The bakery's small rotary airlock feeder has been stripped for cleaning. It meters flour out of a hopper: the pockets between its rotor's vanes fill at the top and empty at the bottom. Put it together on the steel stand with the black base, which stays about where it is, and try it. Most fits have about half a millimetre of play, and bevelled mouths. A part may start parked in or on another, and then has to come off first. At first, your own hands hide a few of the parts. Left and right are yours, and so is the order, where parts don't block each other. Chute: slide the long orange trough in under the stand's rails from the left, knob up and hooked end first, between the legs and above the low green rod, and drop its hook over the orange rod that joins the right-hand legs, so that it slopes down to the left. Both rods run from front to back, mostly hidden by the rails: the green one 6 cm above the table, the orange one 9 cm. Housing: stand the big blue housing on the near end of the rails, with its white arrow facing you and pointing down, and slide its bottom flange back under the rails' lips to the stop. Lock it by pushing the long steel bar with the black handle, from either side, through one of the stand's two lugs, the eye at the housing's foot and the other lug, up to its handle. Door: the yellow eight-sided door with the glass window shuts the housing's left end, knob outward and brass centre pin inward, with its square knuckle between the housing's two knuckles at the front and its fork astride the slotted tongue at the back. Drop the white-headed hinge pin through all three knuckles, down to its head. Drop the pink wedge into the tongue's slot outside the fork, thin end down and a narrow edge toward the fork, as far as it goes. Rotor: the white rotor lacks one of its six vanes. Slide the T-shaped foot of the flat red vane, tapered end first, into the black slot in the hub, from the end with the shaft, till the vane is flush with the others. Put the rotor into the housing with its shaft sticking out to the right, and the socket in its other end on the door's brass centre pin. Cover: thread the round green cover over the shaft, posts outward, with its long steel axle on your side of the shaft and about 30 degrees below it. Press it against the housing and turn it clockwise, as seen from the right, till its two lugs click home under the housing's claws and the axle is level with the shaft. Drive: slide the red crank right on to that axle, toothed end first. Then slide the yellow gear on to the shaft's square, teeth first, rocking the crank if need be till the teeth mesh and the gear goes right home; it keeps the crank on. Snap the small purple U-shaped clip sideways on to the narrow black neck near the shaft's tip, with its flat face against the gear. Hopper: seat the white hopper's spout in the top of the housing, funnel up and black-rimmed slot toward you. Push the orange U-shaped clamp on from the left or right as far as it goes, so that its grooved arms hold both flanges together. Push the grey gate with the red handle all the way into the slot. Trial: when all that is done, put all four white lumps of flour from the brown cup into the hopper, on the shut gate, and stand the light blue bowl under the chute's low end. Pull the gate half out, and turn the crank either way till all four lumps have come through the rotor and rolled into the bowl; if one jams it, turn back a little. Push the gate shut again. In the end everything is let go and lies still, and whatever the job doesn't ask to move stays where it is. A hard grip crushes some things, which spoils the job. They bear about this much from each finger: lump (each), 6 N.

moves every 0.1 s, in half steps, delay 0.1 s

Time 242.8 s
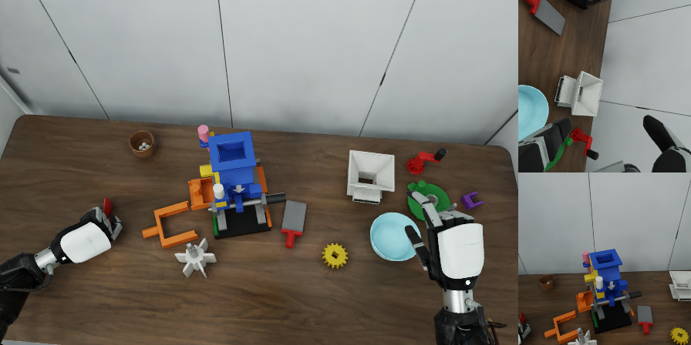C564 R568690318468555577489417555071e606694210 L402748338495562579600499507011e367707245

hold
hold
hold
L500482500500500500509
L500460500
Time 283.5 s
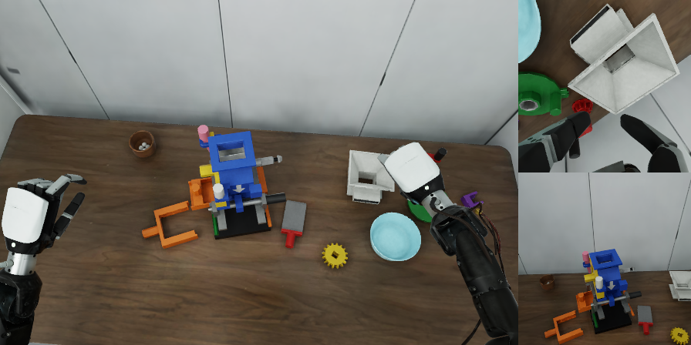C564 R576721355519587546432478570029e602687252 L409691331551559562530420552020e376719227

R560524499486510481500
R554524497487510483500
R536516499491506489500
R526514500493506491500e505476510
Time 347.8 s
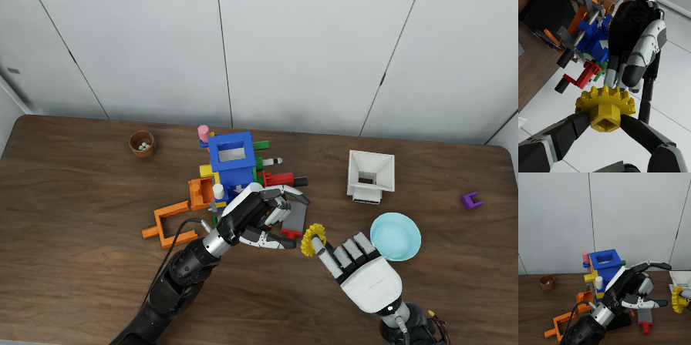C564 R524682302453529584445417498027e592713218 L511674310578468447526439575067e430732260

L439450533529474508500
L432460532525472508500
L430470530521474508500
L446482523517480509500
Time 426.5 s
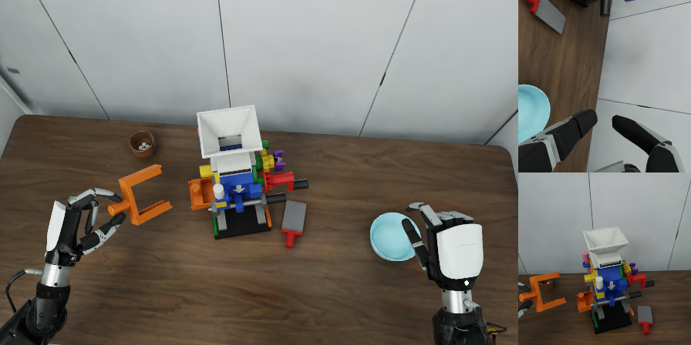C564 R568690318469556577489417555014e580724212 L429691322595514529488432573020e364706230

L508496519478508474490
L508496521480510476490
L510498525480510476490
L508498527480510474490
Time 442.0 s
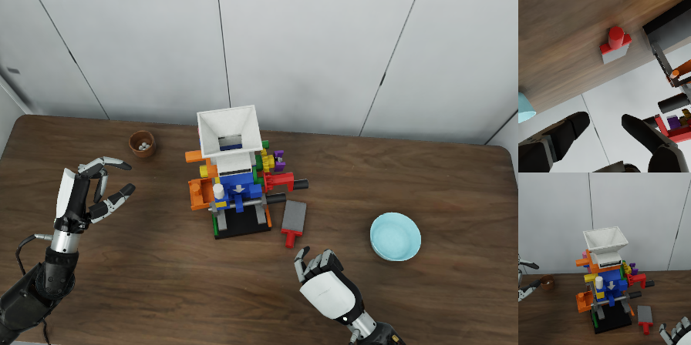C564 R527726308507543590411463525031e577725206 L433684334596514525494424565028e364703247

R473544514502490480500e505502532 L476508498510488519500
R471542514504490480500e505502536 L474510498508488519500
R467552517508488471500 L470512497510484527500
R473542512502490480500 L474508498506488522500
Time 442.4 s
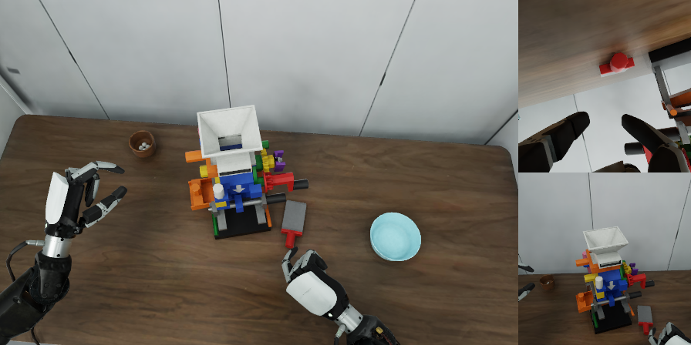C564 R522736311509539592404479518031e577726211 L429686333590526535501419558028e361700244

R473540514504490480500 L474508496506488522500
R465548519508486473500 L468510497509484529500e488488477
R473538514504490482500 L476508498506488520500e494496482
R485512507502496496500 L472510498506486520500
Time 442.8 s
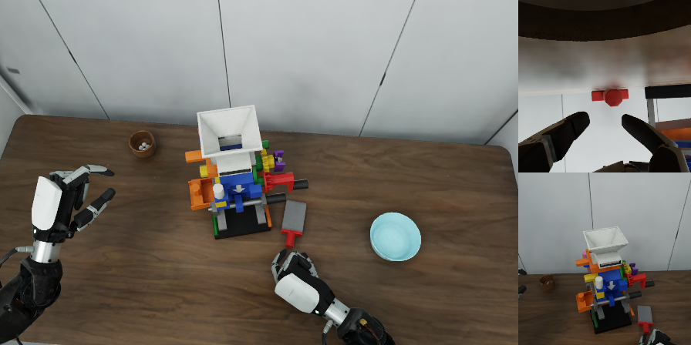C564 R517746313508535593401495511031e576727217 L424687333582538544509417555028e358696241

R494498503 L464514497509482529500
R496496502 L458514498507480532500
R496498502 L462510497504484528500
R496498502 L470508497504488522500
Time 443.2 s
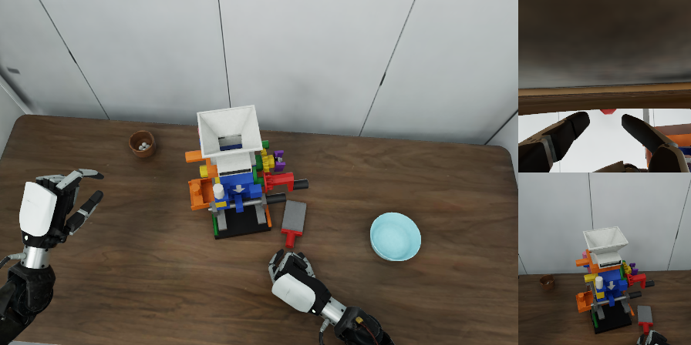C564 R516747313508535594401496510031e576727218 L417690332568550554519417553028e356694237

R496496502e509496507 L474504496506488518500e498500480
Re509494507 L478504498503490514500e502508482
L480504500501492510500
R504502502 L482506500503492510500
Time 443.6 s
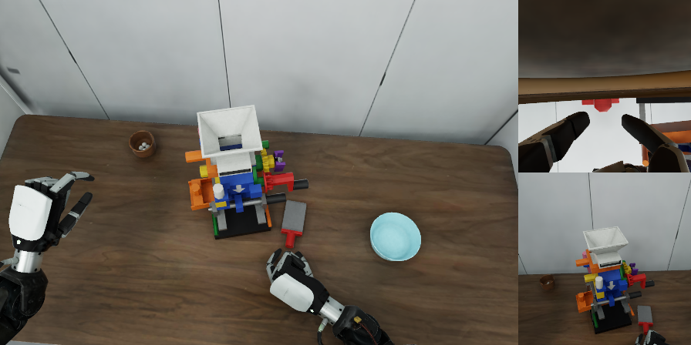C564 R515746314507533594400496509031e576727219 L413691332559556559525418552028e355692234

R504502502 L484504499503492512500
L484504499503492512500
L488502499503494508500e507516485
L494500499e509520487
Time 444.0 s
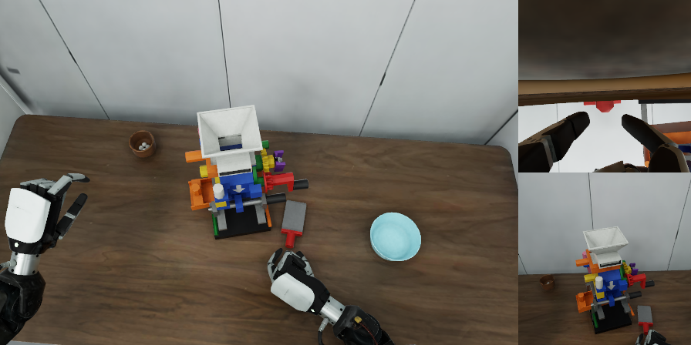C564 R515746314507533594400496509031e576727219 L410692331552559562529420552028e355691233

hold
hold
hold
hold
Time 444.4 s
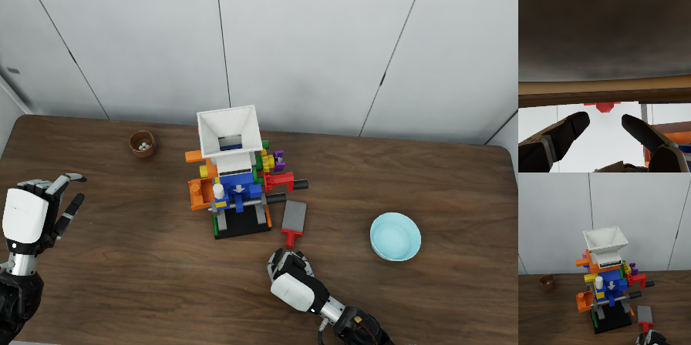C564 R515746314507534594401496509031e576727219 L409691331551559563528420552028e355693231

hold
hold
hold
R501504512
R502510526
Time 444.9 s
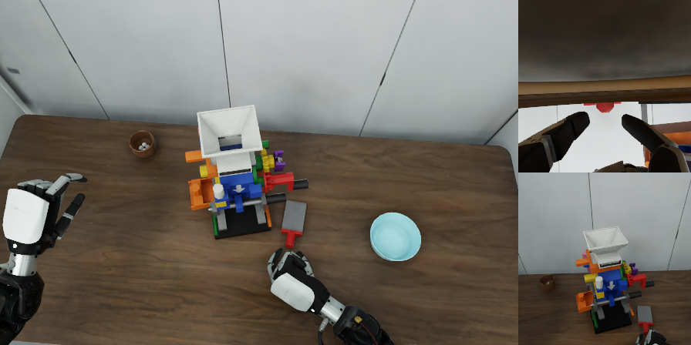C564 R515746314507534594401496509031e576727220 L409691331551559563529420552028e356693231

R499512532
R497510532
R494504527
R494502521
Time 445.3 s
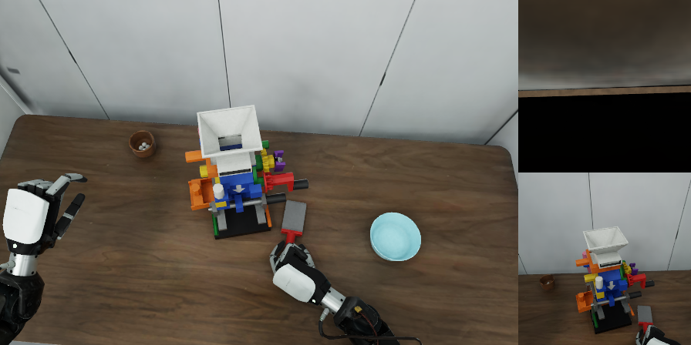C564 R517749320509534594401497510031e575727224 L409691331551559563529420552028e356693231

R493502515
R493502515
R495502508500498500465
R494498503500498500465
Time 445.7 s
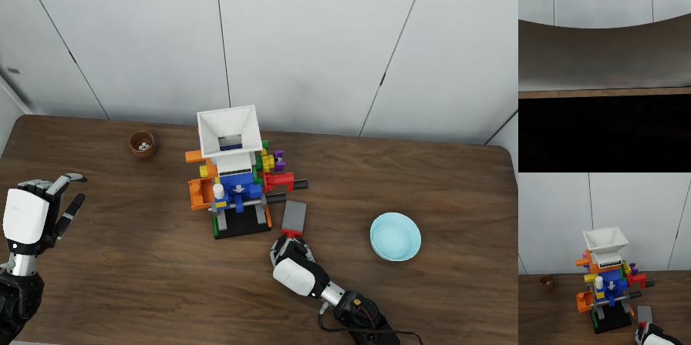C564 R517750323509534594401497510024e575727227 L409691331551559563529420552028e356693231

R492498499500498502487
R492500497500498502487
R492500497500498502487
R492480497
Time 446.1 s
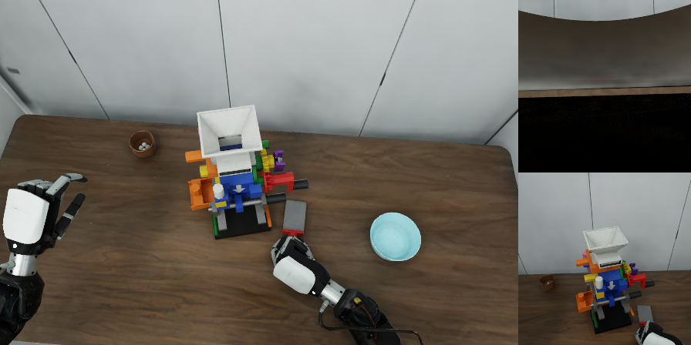C564 R517750324509534594401497510018e575727228 L409691331551559563529420552028e356693231

R494458499
R498444500
R504442504e531478511
R504462504e523484512
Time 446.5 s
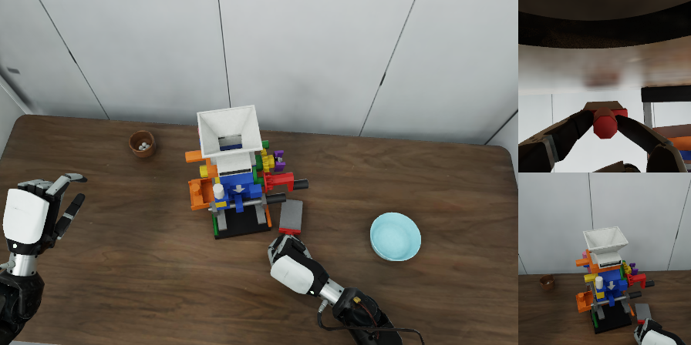C564 R515743323507535593401495509018e576726228 L409691331551559563529420552028e356693231

R502484502
hold
hold
hold
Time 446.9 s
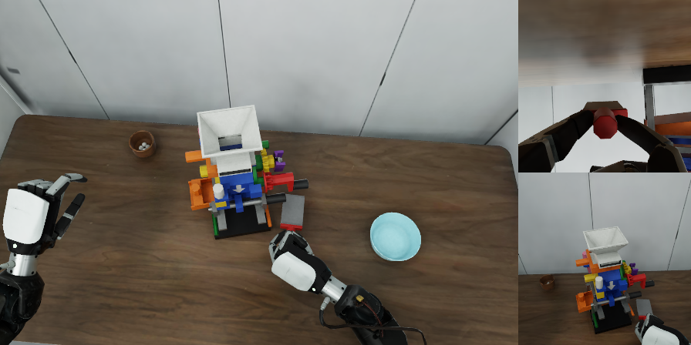C564 R516740323507533594401495509018e579724229 L409691331551559563529420552028e356693231

hold
R530476479507498491490
R557452459515494483490
R572434450518490476490
R570428448520488474490
R551422437518484474490
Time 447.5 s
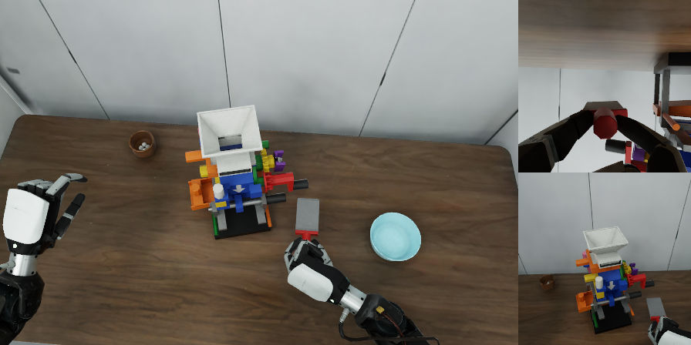C564 R525731316506525597400506505018e589716223 L409691331551559563529420552028e356693231

R534420429512480477490
R487418443505478490490e558422499
R453418464500480504490e537446531
R427416488501480514490
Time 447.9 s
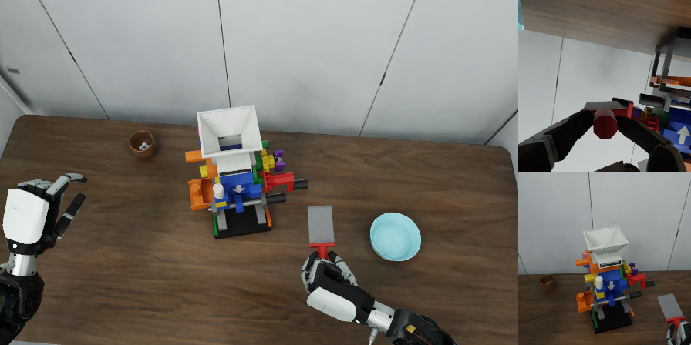C564 R529716305497519598401516494018e602702220 L409691331551559563529420552028e356693231

R418418501502482518490
R416418509504482520490
R412414507506482522490e486498592
R414414503504480522490e486486598
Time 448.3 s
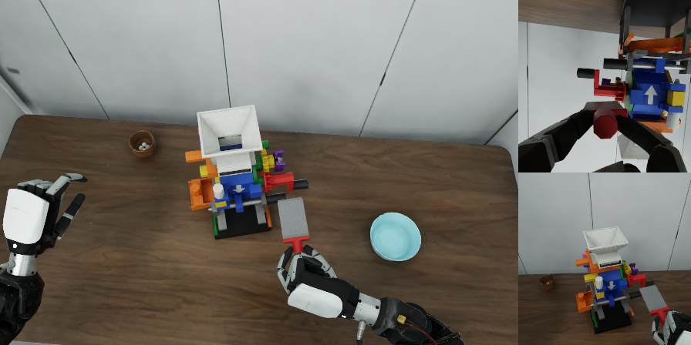C564 R514702305483520597402504482018e601701232 L409691331551559563529420552028e356693231

R413414497504478518490
R413412491505480516490
R413412487505480514490
R420426485501486506490e469458607
